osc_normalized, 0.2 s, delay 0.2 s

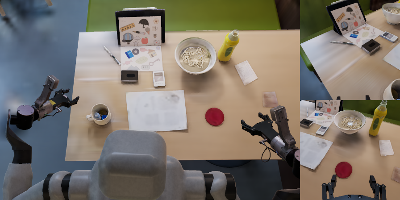R 262 -431 260, 75 31 -58, 38 -92 0, 71. L 418 320 118, 62 -47 -63, -60 -80 0, 55. Camera -49 -28 1262, 36 -1 -93, 0 -100 1

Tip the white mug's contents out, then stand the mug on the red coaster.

[0.000, 0.000, 0.000, 0.000, 0.000, 0.000, -1.00, -0.146, -0.006, -0.039, -0.063, -0.066, -0.203, -0.56]
